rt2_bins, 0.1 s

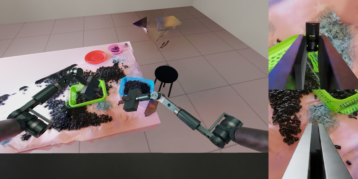R 531 95 184, 20 77 -61, 97 -25 0, 0. L 632 269 132, 2 -43 -90, -96 23 -14, 10. Base. Camera 109 1 911, 59 0 -80, 0 -100 0

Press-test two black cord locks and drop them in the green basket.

0 126 115 130 128 128 128 255 141 142 127 137 120 130 244 128 128 128
